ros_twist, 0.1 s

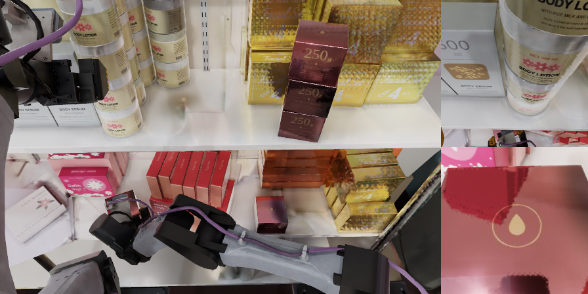R 331 308 -344, 80 30 -52, 35 -94 1, 93. L 273 269 199, 82 1 -58, 2 -100 2, 93. Camera -152 23 498, 67 -1 -74, -2 -100 0

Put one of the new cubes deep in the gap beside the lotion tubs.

right_twist: {linear: {x: 0.000, y: 0.000, z: 0.000}, angular: {x: 0.00, y: 0.00, z: 0.00}}
right_gripper: {position: 0.091}
left_twist: {linear: {x: 0.000, y: 0.000, z: 0.000}, angular: {x: 0.00, y: 0.00, z: 0.00}}
left_gripper: {position: 0.093}
